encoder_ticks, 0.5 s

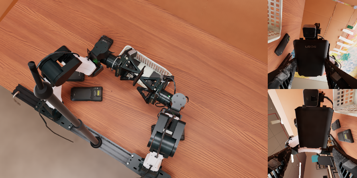R joints 8 106 32 78 -83 108, 286 -39 189, -1 100 1, -23 1 -97, 81. L joints -15 110 39 70 75 -104, 316 1 179, 2 -100 0, 25 1 97, 59. Camera -54 -205 1394, 24 15 -96, 52 -85 0
2143,3249,2407,2934,1109,3272,81,1883,3304,2495,2847,2897,869,59

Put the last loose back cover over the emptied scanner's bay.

2102,3008,2273,2631,1252,3046,81,1951,3170,2401,2661,2780,1060,52
